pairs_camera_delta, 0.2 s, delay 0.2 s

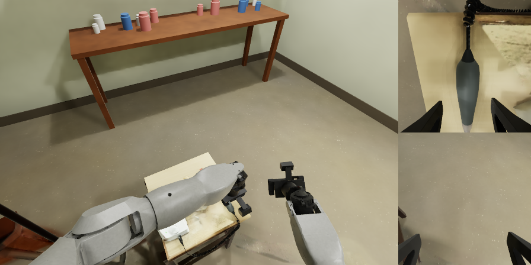R 348 202 833, 9 -14 99, 99 -12 -11, 89. L 128 289 841, 0 69 73, -89 33 -32, 51. Base. Camera 859, 0 -69 -72

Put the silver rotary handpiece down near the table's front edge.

R: position x=+0 y=+0 z=+0 | L: position x=-1 y=+3 z=+5 rotation rx=+0.1 ry=+0.4 rz=+0.1 grip=-1 | base forward=+0 left=+0 turn_left=+0.0
